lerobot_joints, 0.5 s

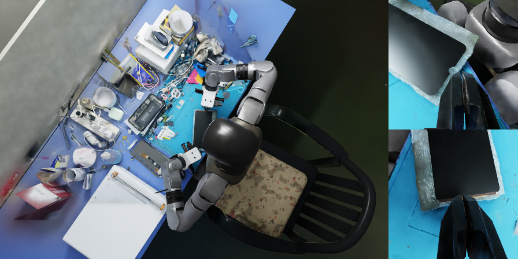R joints -4 -64 18 -20 9 2 72, 140 -130 33, -17 62 -77, 97 26 -1, 0. L joints -19 61 -45 -29 -7 4 -68, 80 46 30, -43 -62 -65, -83 56 1, 0. Camera 96 91 1228, 4 -10 -99, -89 -46 1
{"right_j1.pos": -4.0, "right_j2.pos": -64.4, "right_j3.pos": 18.4, "right_j4.pos": -20.2, "right_j5.pos": 9.2, "right_j6.pos": 2.0, "right_j7.pos": 71.6, "right_grip.pos": 0, "left_j1.pos": -18.9, "left_j2.pos": 60.9, "left_j3.pos": -45.1, "left_j4.pos": -28.7, "left_j5.pos": -7.1, "left_j6.pos": 3.6, "left_j7.pos": -68.3, "left_grip.pos": 0}

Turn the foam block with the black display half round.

{"right_j1.pos": -6.3, "right_j2.pos": -64.5, "right_j3.pos": 18.3, "right_j4.pos": -16.8, "right_j5.pos": 9.5, "right_j6.pos": 2.5, "right_j7.pos": 72.2, "right_grip.pos": 0, "left_j1.pos": -15.5, "left_j2.pos": 64.3, "left_j3.pos": -44.2, "left_j4.pos": -28.8, "left_j5.pos": -7.2, "left_j6.pos": -1.9, "left_j7.pos": -67.4, "left_grip.pos": 0}
